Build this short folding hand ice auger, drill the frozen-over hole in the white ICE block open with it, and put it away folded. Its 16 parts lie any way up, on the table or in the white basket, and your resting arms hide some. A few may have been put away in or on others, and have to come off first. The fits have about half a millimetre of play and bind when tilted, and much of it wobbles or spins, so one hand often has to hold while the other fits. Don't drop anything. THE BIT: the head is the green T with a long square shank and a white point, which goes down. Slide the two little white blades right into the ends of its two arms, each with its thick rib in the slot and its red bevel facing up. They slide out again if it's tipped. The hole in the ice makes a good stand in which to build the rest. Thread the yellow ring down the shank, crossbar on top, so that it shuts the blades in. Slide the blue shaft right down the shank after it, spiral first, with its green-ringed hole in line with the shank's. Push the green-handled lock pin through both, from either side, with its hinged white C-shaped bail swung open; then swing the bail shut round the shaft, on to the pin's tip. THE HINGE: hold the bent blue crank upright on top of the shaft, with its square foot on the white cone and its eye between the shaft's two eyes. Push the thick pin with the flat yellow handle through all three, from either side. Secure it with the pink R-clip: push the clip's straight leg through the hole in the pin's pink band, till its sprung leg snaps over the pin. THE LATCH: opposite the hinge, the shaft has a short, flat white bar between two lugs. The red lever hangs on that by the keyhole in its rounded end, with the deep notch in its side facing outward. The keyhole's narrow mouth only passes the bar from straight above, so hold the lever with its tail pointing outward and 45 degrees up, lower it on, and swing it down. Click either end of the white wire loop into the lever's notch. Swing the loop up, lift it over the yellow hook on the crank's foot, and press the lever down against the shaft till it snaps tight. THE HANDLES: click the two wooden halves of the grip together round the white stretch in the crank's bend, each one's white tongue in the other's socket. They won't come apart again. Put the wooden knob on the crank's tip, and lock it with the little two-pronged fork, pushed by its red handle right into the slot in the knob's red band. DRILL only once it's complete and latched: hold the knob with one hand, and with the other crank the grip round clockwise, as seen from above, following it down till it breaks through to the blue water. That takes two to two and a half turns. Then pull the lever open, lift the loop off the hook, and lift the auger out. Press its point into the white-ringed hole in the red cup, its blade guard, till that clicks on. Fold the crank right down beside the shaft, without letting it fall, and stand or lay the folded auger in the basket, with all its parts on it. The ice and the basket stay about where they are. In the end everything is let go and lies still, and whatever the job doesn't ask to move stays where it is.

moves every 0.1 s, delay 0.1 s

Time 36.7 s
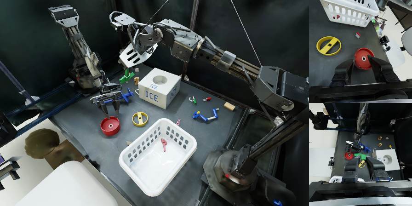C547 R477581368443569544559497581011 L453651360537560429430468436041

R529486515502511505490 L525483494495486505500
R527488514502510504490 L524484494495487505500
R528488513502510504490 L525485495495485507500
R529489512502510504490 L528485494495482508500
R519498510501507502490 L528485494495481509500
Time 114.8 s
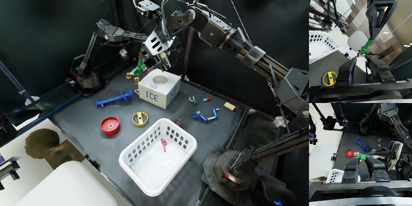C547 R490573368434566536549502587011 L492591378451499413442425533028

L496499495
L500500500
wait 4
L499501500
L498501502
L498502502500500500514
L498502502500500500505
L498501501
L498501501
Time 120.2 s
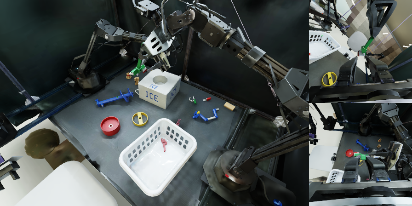C547 R489573368434566536549501587011 L492592378451498413443425534025

L497498495
L497498495
L497498495
L497497495
L497498495
L498499495
L498498496
R502500502 L499498497
R502500502 L499498498
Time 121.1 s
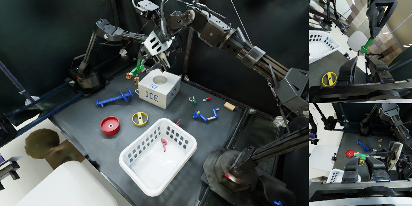C547 R489573368433566535548502588011 L491592377451499413443425533025

L499499498
R501501502 L499499498
R501501502 L499499498
R501501502
R501501502
R501501502 L500499501
R501501502 L501499504
R501501502 L502499507
R501501502 L503499509
R501502502 L503499508
R501502501 L503499508
R502502501 L503500507
R501501501 L504500507
R501501501 L503500507
R501501501 L503500506
L503500505
L502500504
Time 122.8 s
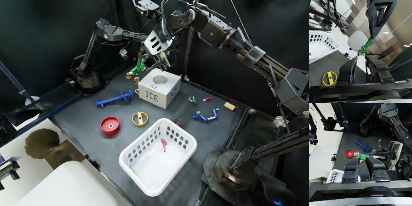C547 R489573368433565536549501587011 L492591378451500413442426533025

R500502498 L502500503
R500502498 L501500503
R499502498 L501500502
R499501498 L501500502
R499500498
R499500498
R499500498
R499500498
R499501498
R499500498
R499501498
R499501498
R499501498
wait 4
L500500500500500500514
L500500500500500500510
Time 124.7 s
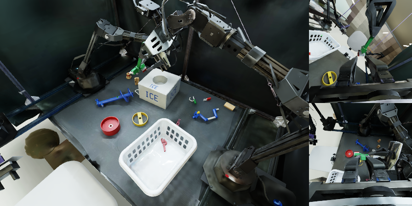C547 R490573369434565537549501587011 L492591379450499413443425534026

L500500500500500500507
R499498500
R499498500
R499498500
R499498500
R499498500
R499498500
R499498500
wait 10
L502500502
L505500504
L507500506
L507499507
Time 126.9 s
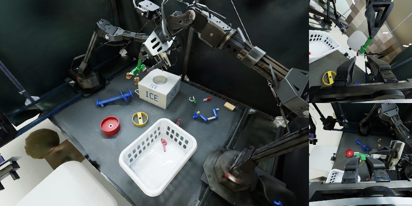C547 R490574368434566536549501587011 L492591380450499413443425533034

L504499504
L503501502
L501500500500500499466
L501500500500500500466
L501501500500500500480
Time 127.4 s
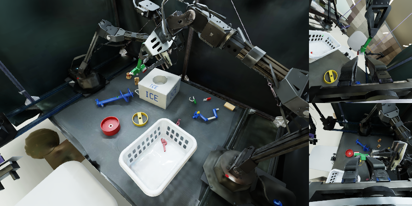C547 R490573368434566536549501587011 L494591381451499413443425533011

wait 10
L498500498
L497500496
L496499494
L495500493
L494499492
